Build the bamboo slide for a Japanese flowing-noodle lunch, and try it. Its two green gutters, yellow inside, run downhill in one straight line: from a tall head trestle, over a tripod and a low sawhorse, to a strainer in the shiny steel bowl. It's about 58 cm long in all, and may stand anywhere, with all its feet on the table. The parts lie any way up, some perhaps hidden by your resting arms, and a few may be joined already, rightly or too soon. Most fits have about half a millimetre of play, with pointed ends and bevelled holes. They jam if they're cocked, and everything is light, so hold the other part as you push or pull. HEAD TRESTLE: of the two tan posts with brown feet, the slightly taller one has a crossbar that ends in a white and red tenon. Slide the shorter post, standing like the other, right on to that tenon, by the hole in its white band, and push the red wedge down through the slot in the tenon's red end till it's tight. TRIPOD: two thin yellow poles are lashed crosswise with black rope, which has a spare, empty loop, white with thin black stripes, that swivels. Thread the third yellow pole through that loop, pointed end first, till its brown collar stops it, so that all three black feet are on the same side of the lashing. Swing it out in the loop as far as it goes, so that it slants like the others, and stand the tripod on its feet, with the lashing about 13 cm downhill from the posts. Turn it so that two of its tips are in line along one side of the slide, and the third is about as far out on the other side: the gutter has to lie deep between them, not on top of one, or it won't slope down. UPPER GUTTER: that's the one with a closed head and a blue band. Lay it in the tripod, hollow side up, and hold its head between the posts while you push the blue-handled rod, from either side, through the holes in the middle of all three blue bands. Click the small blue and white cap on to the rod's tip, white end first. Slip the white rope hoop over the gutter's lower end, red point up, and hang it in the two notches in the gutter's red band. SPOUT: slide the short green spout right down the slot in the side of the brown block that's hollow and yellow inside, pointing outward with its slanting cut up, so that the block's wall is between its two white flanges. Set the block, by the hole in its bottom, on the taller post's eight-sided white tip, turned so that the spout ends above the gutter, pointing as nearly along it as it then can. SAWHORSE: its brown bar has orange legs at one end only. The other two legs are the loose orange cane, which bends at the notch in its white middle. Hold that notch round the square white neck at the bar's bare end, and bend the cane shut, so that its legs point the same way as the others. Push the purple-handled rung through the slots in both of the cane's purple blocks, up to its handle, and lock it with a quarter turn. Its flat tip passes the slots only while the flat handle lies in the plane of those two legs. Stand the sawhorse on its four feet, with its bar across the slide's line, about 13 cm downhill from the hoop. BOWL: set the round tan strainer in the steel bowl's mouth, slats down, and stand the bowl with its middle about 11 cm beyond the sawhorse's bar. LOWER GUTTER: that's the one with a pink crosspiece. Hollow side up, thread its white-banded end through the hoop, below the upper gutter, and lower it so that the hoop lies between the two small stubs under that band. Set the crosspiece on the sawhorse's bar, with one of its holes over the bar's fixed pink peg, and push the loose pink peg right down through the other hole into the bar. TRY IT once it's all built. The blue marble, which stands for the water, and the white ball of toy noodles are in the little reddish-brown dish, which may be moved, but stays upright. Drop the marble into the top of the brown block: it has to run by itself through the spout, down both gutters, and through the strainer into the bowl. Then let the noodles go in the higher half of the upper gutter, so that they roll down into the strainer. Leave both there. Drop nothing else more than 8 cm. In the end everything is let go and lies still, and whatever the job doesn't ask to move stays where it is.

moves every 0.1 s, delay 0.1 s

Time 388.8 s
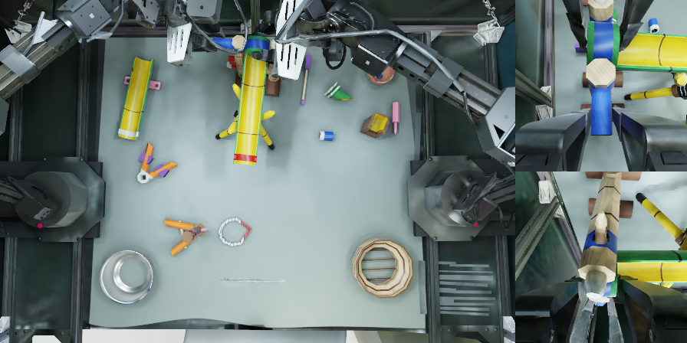C585 R497664325445582517509485598043 L486669329566575495511497599017

R510519504497501495500 L500506497
R511521505497501495500 L499507497
R511521506497501495500 L499507497
R511521506497502494500 L499505498
R511521506497502494500 L498506498
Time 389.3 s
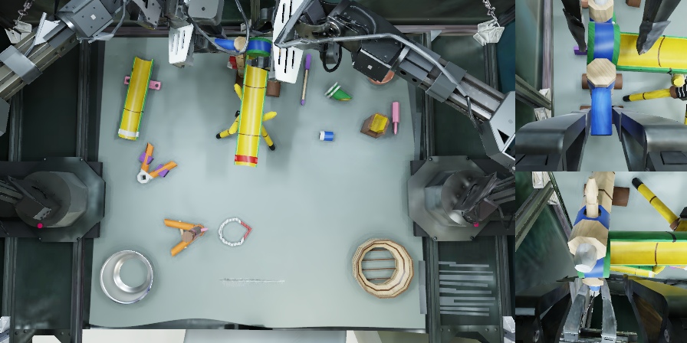C585 R497663324444581517508485599045 L486669328566575495511497599017

R511521506498502494500 L499506499
R511521506498502495500 L498506498
R511521507497502495500 L498506498
R511521506497502495500 L498506498
R512521506497502494500 L498506498
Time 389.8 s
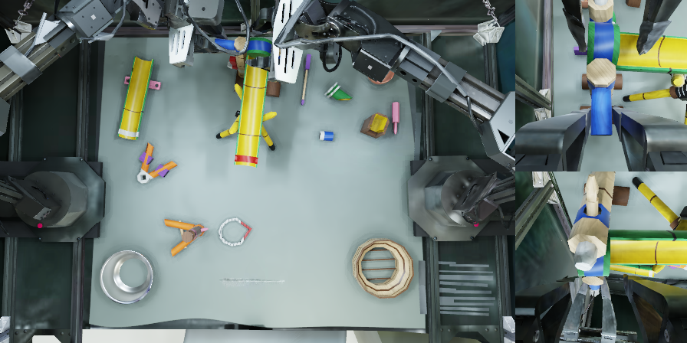C585 R497663324444581517508485599045 L486669328566575495511497599017

R512523506497502494500 L498506498
R511522507497502494500 L498506498
R511522507497502494500 L498506499
R511521507497502494500 L498506498
R511522507497502494500 L498506499
R511522507498502495500 L498506499
R511522507498502495500 L498506499
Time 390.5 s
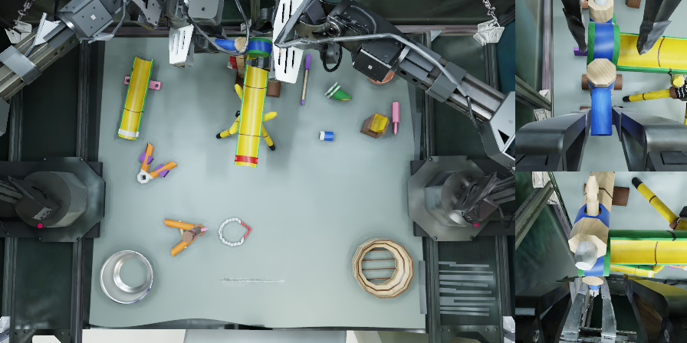C585 R496663324444581517508485599045 L486669328566575495511497599017

R511523507497502494500 L498506499
R514522509497503494500 L498506498
R516523512497503494500 L498506498
R516523513498503494500 L498505498
R516522513498504494500 L498505498
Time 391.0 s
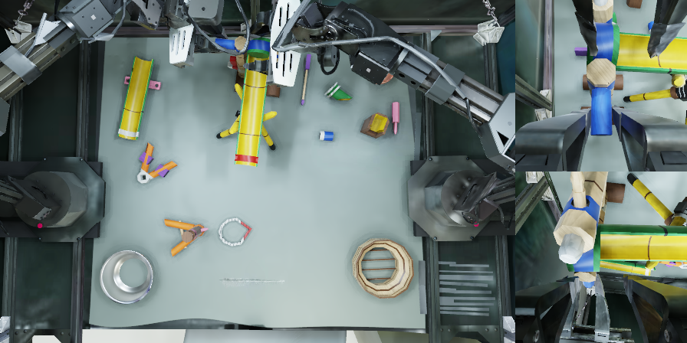C585 R495663322443581515507486599045 L487669329566575495511497599017

R516523514498504494500 L498505498
R516523514498504494500 L498506498
R516523513498503494500 L498505498
R522515511497503493500 L498505498
R527506509498503493500 L498505498
R531500509498504494500 L498505498
R532496511498504494500 L498506498
R534497507496503492500 L498505498
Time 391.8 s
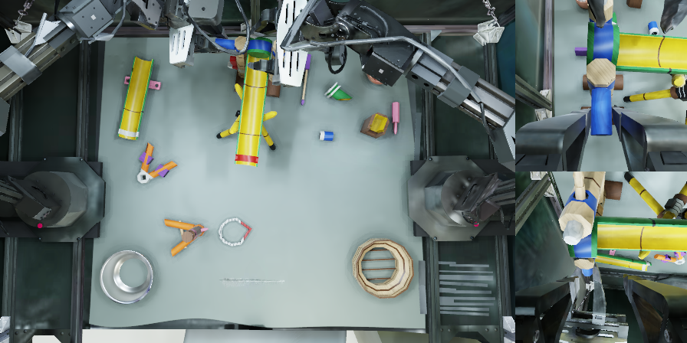C585 R499655320442580516505485599045 L487669329566575495511497599017

R535495504495501490500 L498505499
R535501494494497489504 L498505499
R536509486493494488500 L498503499
R533517487493495488500 L498504499
R535525485492494487500 L498505499
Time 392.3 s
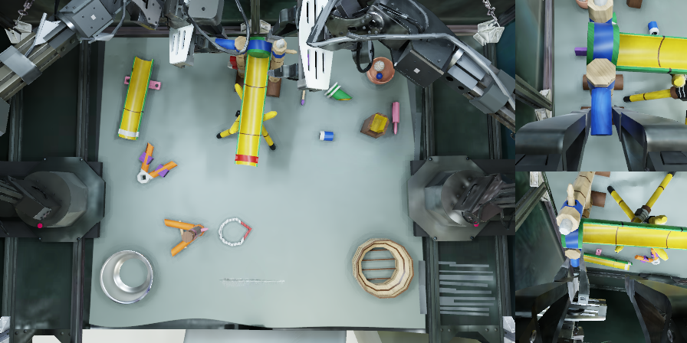C585 R508646311447585506495489599049 L487669329566575495511497599017

R537531482491493486500 L499504499
R536531480490493486500 L498504499
R536531479490492486500 L499504498
R537531476490491487500 L498504499
R536530476490491487500 L498503499
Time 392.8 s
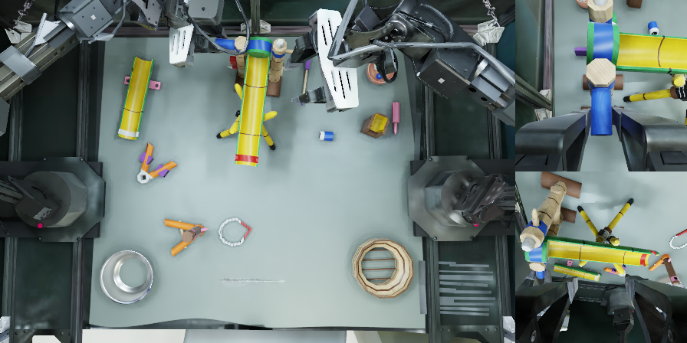C585 R518648298455589491477498597049 L487669329566575495511497599017

R536529476490491487500 L498504499
R537529475489491487500 L498505499
R536528476489492488500 L498505499
R537527476489491488500 L498504499
R537526475489491488500 L498505499
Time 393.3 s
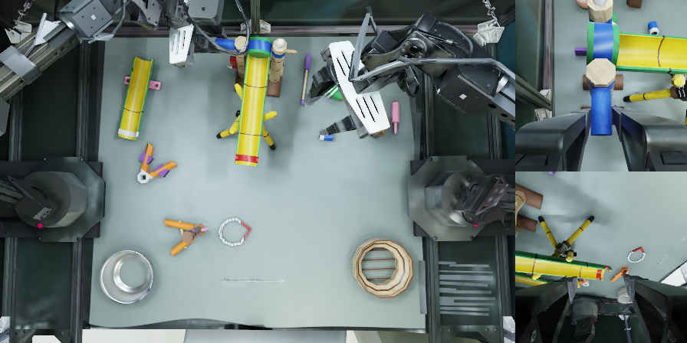C585 R529650283465590475459509591049 L487669329566575495511497599017

R536526476489491488500 L498504499
R536524476488491489500 L498504499
R537523476488491489500 L498505499
R536522477488491489500 L498505499
R537521477488491489500 L498504499
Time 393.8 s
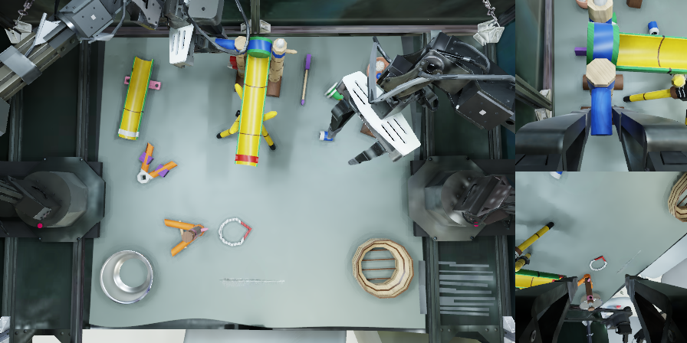C585 R541651269475588460443520580049 L487669329566575495511497599017

R537520475488490489500 L498504499
R535519477488491489500 L499503498
R536518477487491490500 L499504498
R537517476486491490500 L498505499
R535516479487492490500 L499504498
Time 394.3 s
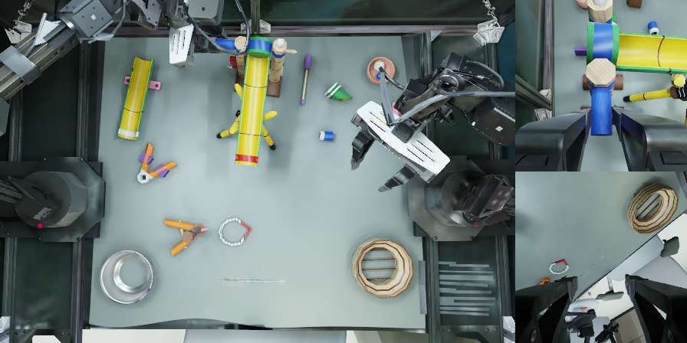C585 R553652256486583446429529564049 L487669329566575495511497599017

R535514479487491490500 L498505499
R536513478486490490500 L498504499
R533513480487492490500 L498504499
R533512480486492491500 L498505499
R535510479485490492500 L498504499
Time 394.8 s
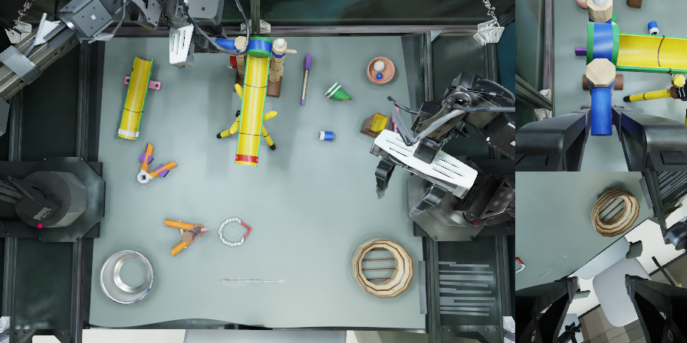C585 R565651245496576435419536547049 L487669329566575495511497599017

R532510483487492491500 L499504498
R533509482486492491500 L499504499
R535507480484490491500 L498503499
R530507484486492491500 L499504499
R531506484485492491500 L499505498
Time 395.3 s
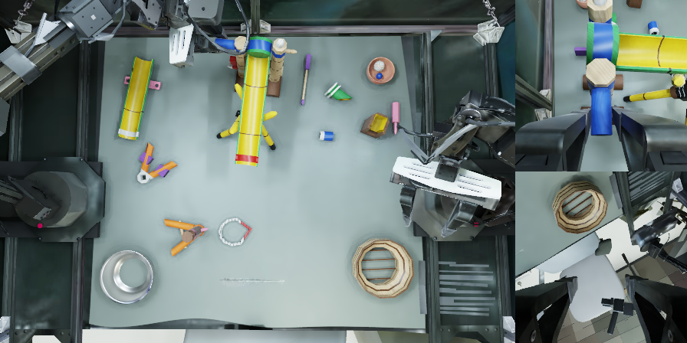C585 R578650235508566425412540526049 L486669329566575495511497599017

R535505482483490492500 L499504498
R529505487485493491500 L499504498
R527505488486493491500 L499503499
R527505489485493491500 L498504499
R526504489485493491500 L499505498
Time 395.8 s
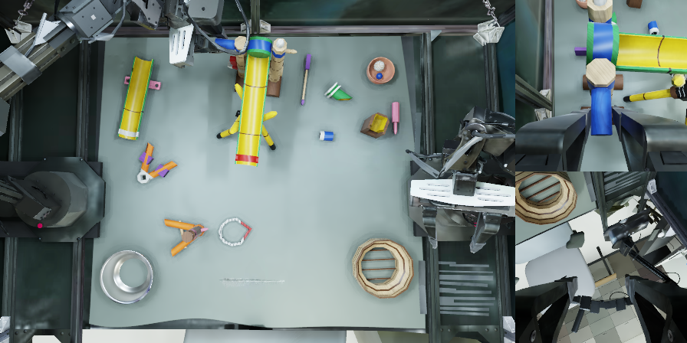C585 R589649227519555419408539506049 L486669329566575495511497599017

R518504495489497490500 L498504499
R515507497490498489500 L498504499
R515510499490497489500 L498504499
R514510499490497489500 L499505498
R513509500491498489500 L499504498
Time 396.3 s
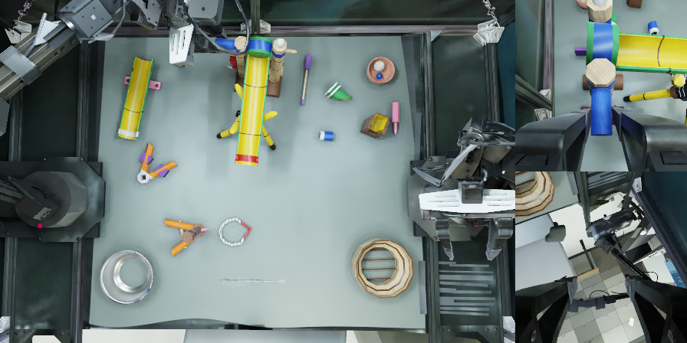C585 R595650224525548416408539495049 L486669329566575495511497599017

R511508500492499488500 L499504498
R511508500492499488500 L498504499
R511507500492499488500 L498503499
R512507501492498488500 L499504498
R509505502492499488500 L499504498
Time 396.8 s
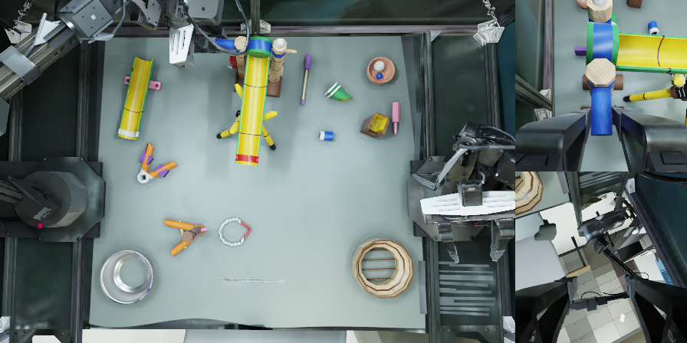C585 R599652223529544415409539489049 L486669329566575495511497599017

R506504502493500488500 L499504499
R504503502494501488500 L499504499
R504503503495501489500 L499503499
R503503503495502489500 L499505498
R503502503495502489500 L498505499
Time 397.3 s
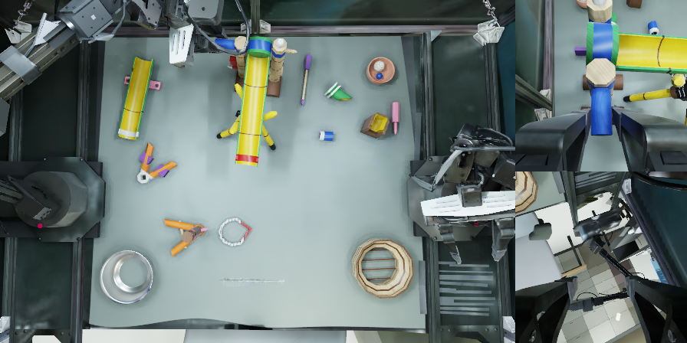C585 R600653223531543415409540487049 L486669329566575495511497599017

R503502503495502489500 L498505499
R503502503495502489500 L498504499
R503502503495502489500 L499504498
R503502503495502489500 L499504499
R503502503495502489500 L499503499
R503502503495502489500 L499504499
R503502503495502489500 L499505498
R503502503495502489500 L499505498
R503502503495502489500 L499503499
R502502502496502492500 L499504498
R502501501497501494500 L499504499
R501501501499501497500 L498505499
L499504498
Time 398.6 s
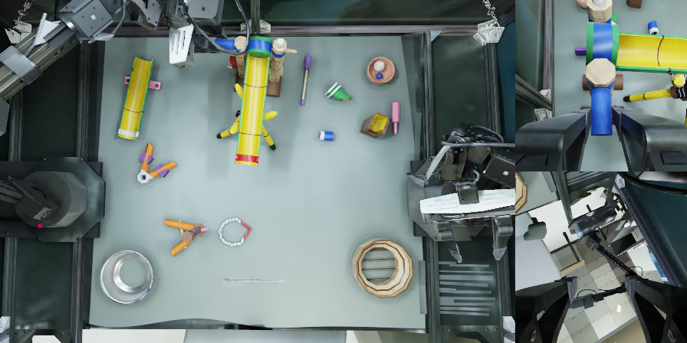C585 R600653223533537413412546487049 L486669329566575495511497599017

L499504499
L499504498
L499503499
L499504499
L499504498
L499505498
L498503499
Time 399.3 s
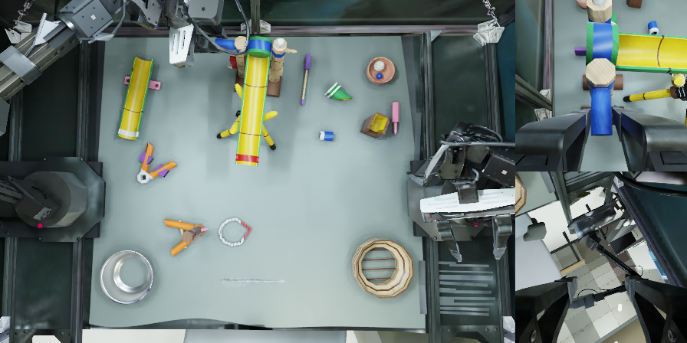C585 R601654223533536413413547487049 L486669329566575495511497599017

L498504499
L499504499
L498504499
L499504499
L499504498
L499505498
L499503499
L499503499
L498504498
L499504498
L499504499
L498504499
L499504499
L499504499
L499504499
L499504499
L499505498
L499505498
L499503499
L499504499
L498503499
L499504499
L499503499
L499504499
L499504499
L499504499
L499503499
L499504499
L499503499
L498504499
L499503499
L499503499
L499503499
L499503499
L499503499
L499504499
L499504498
L499505498
L499504499
L499503499
L499503499
L499503499
L499504498
L499504498
L499503499
L499504499
L499503499
L499504499
L499503499
L499504499
L499504499
L499504498
L499503499
L499504499
L499504499
L499503499
L499503499
L499503499
L499504498
L499503499
L499504499
L499503499
L499503499
L499504499
L499504499
L499504499
L499504499
L499504499
L499504499
L499503499
L499504499
L499504499
L499504499
L499503499
L499504499
L499504499
L499503499
L499503499
L499503499
R492507509504506499500 L499503499
R484513519509512497500 L499504499
R478518526512517497500 L499503499
R477519529514518497500 L499504499
R476519530514518497500 L499503499
R476519530514517497500 L499503499
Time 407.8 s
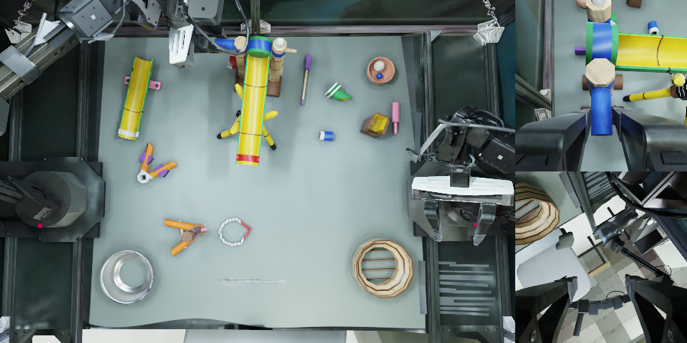C585 R593661232515548414415552514049 L486669329566575495511497599017

R476519530514517496500 L499503499
R477519531515517497500 L499504499
R477519531515518497500 L499503499
R477519531515518497500 L499504499
R476519532515518497500 L499504499
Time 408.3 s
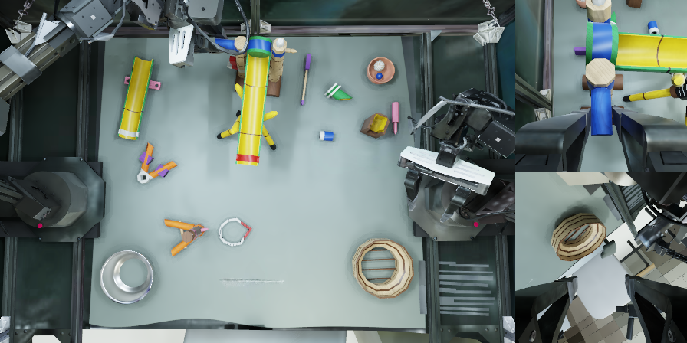C585 R583670244497564424427551545049 L486669329566575495511497599017

R476518532515518497500 L499503499
R476518532515518497500 L499503499
R476517532515517498500 L499504499
R477517533515517498500 L499504499
R476517533515517498500 L499503499
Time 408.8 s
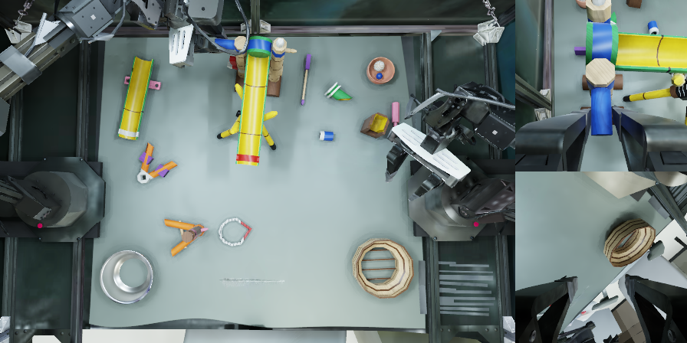C585 R573679257483579441446542572049 L486669329566575495511497599017

R476517532515517497500 L499504499
R476517531515517497500 L499503499
R476516532515516498500 L499504499
R475516533516516498500 L499503499
R475515533516516498500 L499505498
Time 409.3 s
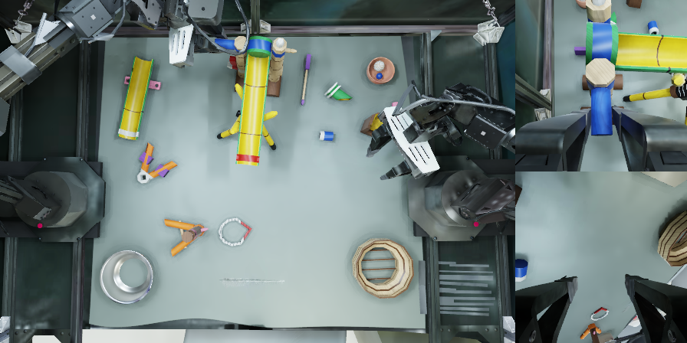C585 R564688270475590464471529591049 L486669329566575495511497599017

R475515532516516498500 L499504499
R475514532515516498500 L499504499
R475513532515515499500 L499504499
R482507522511509500500 L499503499
R484505519510507500500 L499503499
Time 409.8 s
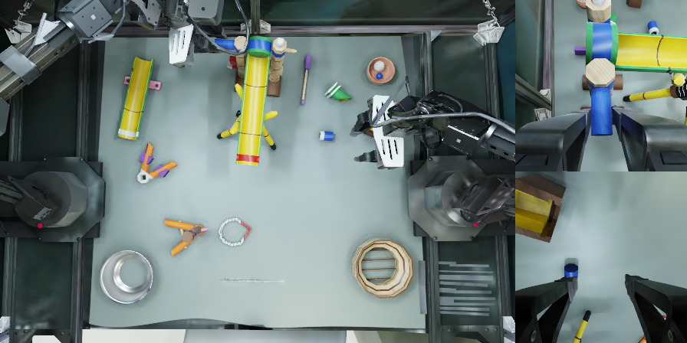C585 R556696281474596487495512599049 L486669329566575495511497599017

R483505519510508500500 L499503499
R483505518510507501500 L499503499
R486502514508504501500 L499503499
R488502511506502501500 L499504499
R489502508504501502500 L499503499
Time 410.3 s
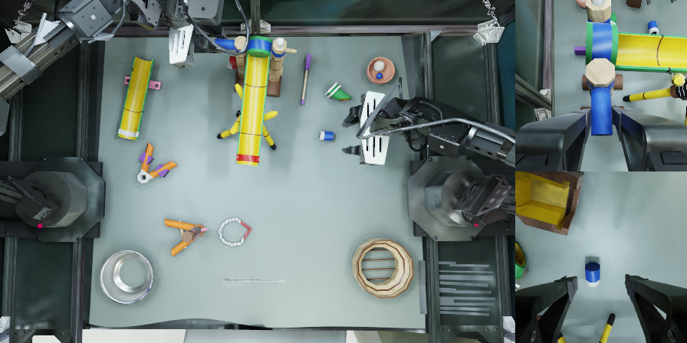C585 R552701287476597498506504600049 L486669329566575495511497599017

R489502506504501502500 L499504499
R490502505503500502500 L499503499
R491502504503500502500 L499503499
R492501505503500502500 L499503499
R492501504503500502500 L499503499
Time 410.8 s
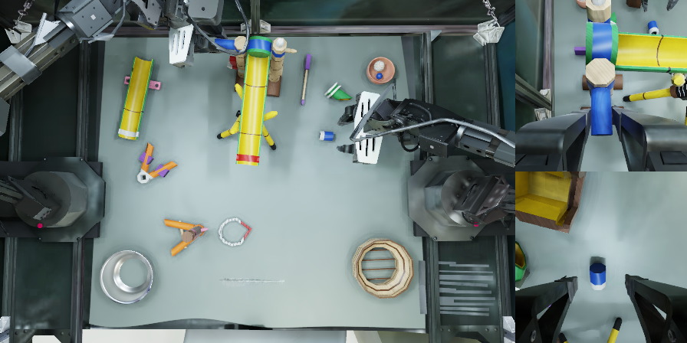C585 R550704288476597501508502600049 L486669329566575495511497599017

R494499503 L499503499
R495498502 L499504499
R496496501 L499504499
R495496501 L499504499
R496496501 L499504499
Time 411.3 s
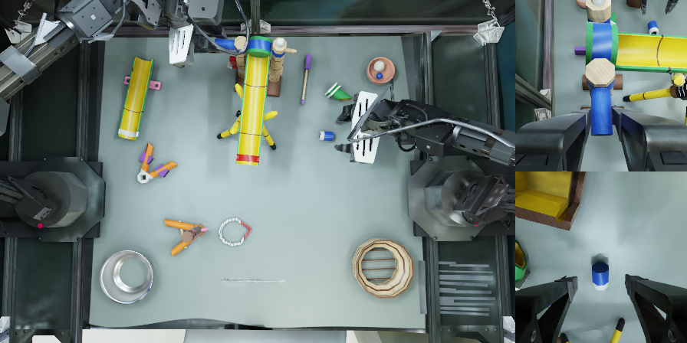C585 R549705289475597502509501600049 L486669329566575495511497599017

R496496501 L499504499
R496495501 L499503499
R497496501 L499504499
R496496501 L499504499
R496495501 L499503499
R497496501 L499503499
R497496501 L499503499
R497496501 L499504499
R496495501 L499504499
R494503502 L499504499
R493510501 L499503499
R494509501 L499504499
R495509500 L499503499
R496510500 L499503499
R497511499500500500500 L499505499
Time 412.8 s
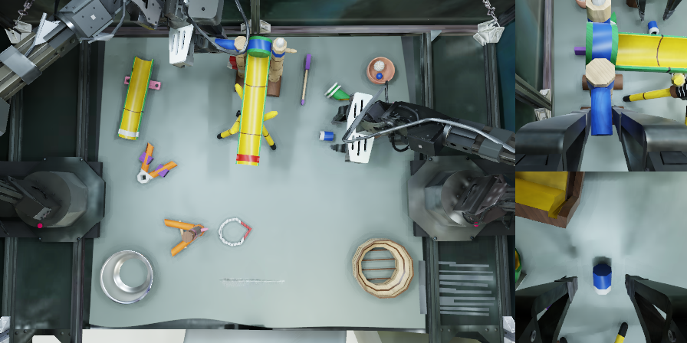C585 R547709290475597502509500600049 L486669329566575495511497599017

R498506499 L499504499
R498505498 L499503499
R498505498 L499503499
R498505499 L499503499
R498506499 L499503499
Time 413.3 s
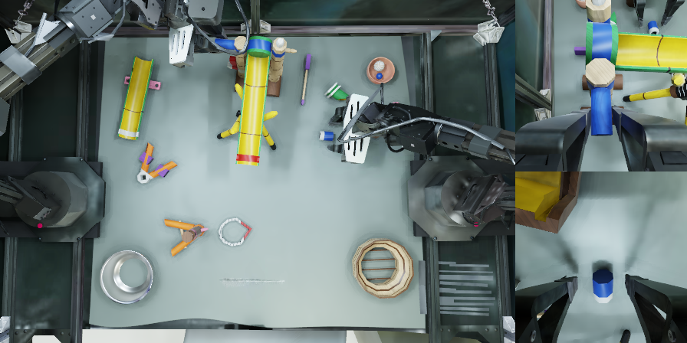C585 R546712290475597502510500600049 L486669329566575495511497599017

R498507499 L499504499
R498504498 L499504499
R499501498 L499503499
R500501497 L499504499
R501501498 L499503499
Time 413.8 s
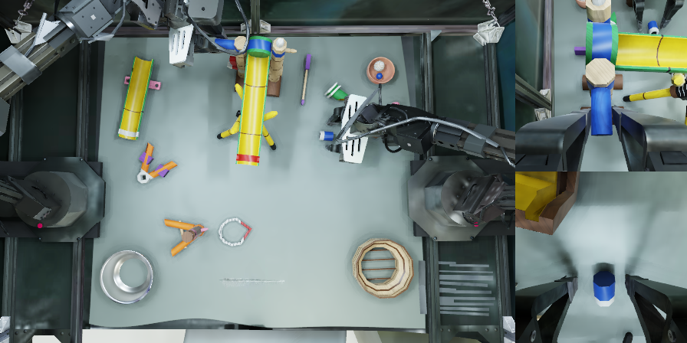C585 R546713290474597503510500599049 L486669329566575495511497599017

R500501497 L499504499
R500501498 L499504499
R500501498 L499503499
R500501497 L499504499
R500501497 L499504499
R500501498 L499503499
R500501497 L499503499
R500501498 L499503499
R501501498 L499504499
R500501497500498500460 L499504499
R500501497500498500460 L499504499
R501501497500499500464 L499504499
R501501497500499499479 L499503499
R501501497500499500479 L499503499
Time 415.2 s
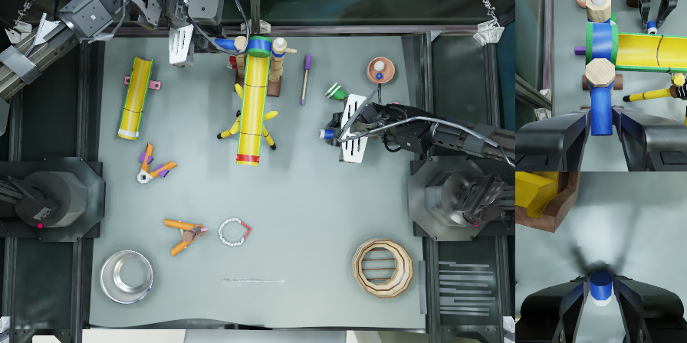C585 R545713290474596503510500600022 L486669329566575495511497599017

R500501497500499500479 L499503499
R500501497 L499504499
R501501497 L499504499
R501501497 L499504499
R501501497 L499503499
R501501497 L499504499
R501501497 L499503499
R501501497 L499503499
R501501497 L499503499
R501501497 L499503499
R501501497 L499504499
R500500498 L499503499
R501501497 L499504499
R501501497 L499503499
R500490498 L499503499
R500479498 L499503499
R497467507 L499504499
R491458519 L499503499
R486452533503501502490 L499503499
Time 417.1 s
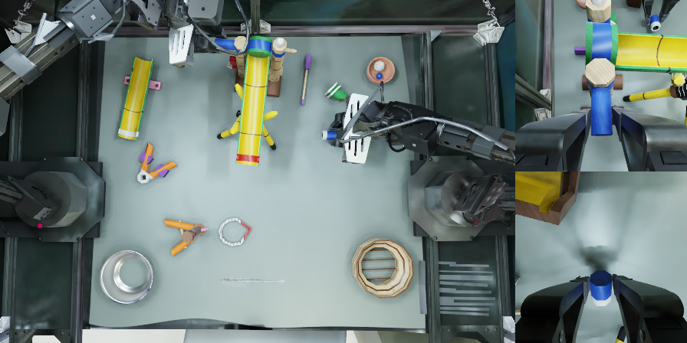C585 R546707290476597500508501600022 L486669329566575495511497599017

R485449542503502503490 L499504499
R484447546504503503490 L499504499
R484447546503502503490 L499504499
R484448545503501502490 L499503499
R485448545503501502490 L499503499
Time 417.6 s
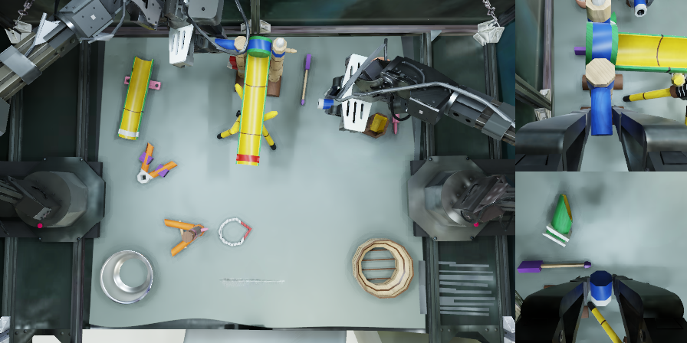C585 R540687307475597503511500599022 L486669329566575495511497599017

R485450544503501502490 L499503499
R486453541503501502490 L499504499
R489466529503501502490 L499504499
R491477518503501502490 L499503499
R491484512503500502490 L499504499
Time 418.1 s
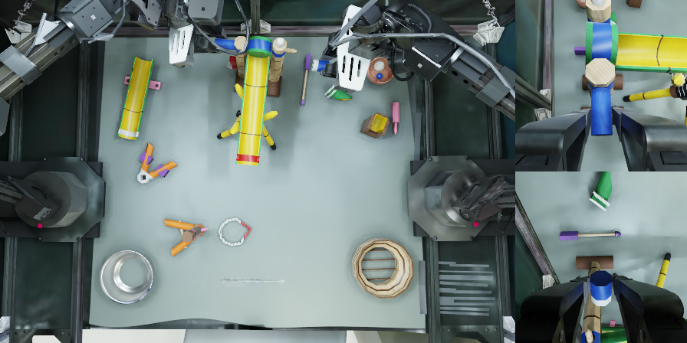C585 R535674320475597504513499599022 L486669329566575495511497599017

R491486510503500501490 L499503499
R491486508503500501490 L499503499
R493487506502500502490 L499503499
R495488504502500502490 L499503499
R497489504502500502490 L499504499
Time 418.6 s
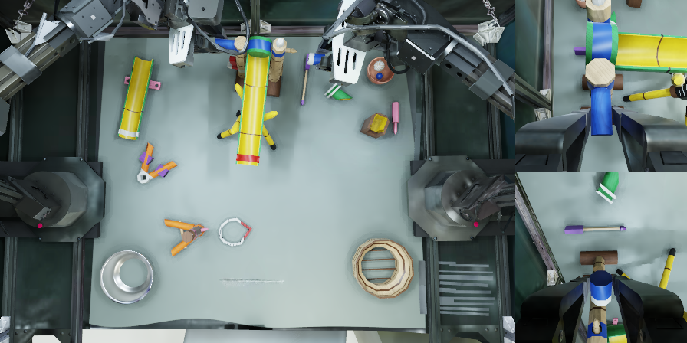C585 R533673322475597504513499599022 L486669329566575495511497599017

R497489504503500502490 L499503499
R497489504503501502490 L499503499
R497489503502500502490 L499503499
R497489503502500502490 L499504499
R496489503503500503490 L499504499
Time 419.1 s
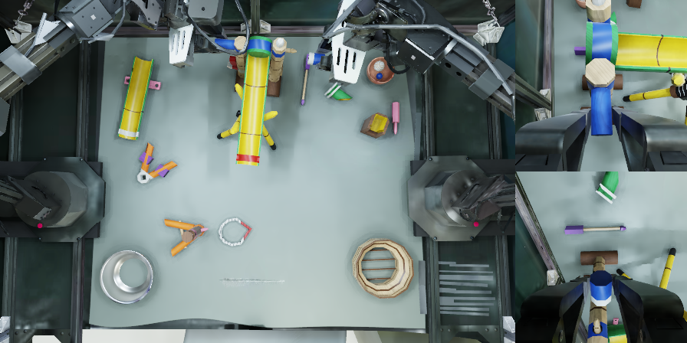C585 R533673322475597504513499599022 L486669329566575495511497599017

R497489503503500503490 L499504499
R497490503502500502490 L499504499
R498489502 L499503499
R498489502502500502490 L499504499
R497489503503500502490 L499504499
R497489503503500502490 L499504499
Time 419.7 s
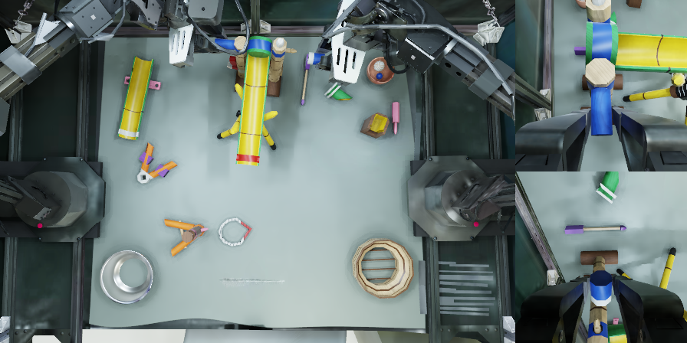C585 R532673322475597505513499599022 L486669329566575495511497599017

R496487503503500503490 L499504499
R495486504504500503490 L499504499
R495485505504500504490 L499503499
R495483506504500504490 L499503499
R496484505504500504490 L499503499
R496484504504500503490 L499504499
R497487503503500503490 L499503499
R499488502502500502490 L499504499
